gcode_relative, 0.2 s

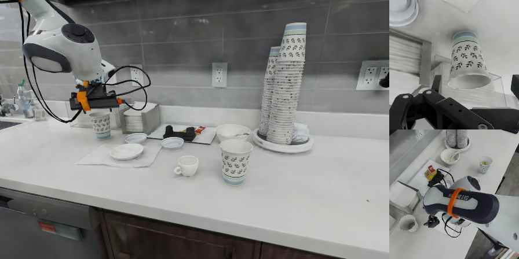R 497 200 153, 31 59 -74, -87 49 3, 88. Camera 141 -562 343, 74 58 -35, 61 -79 -2

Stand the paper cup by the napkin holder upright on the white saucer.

G91 G1 X2.5 Y12.8 Z-2.9 A1.0 B-1.3 C1.9 S87.5
